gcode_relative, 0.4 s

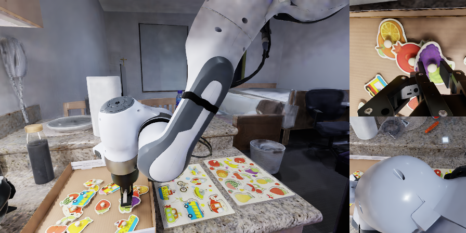R 483 351 30, 31 -5 -95, -92 23 -31, 26. Camera 10 421 413, 87 -43 -25, -44 -90 0

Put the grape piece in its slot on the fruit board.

G91 G1 X0.6 Y0.0 Z0.1 A0.2 B-0.1 C-0.1 S0.0
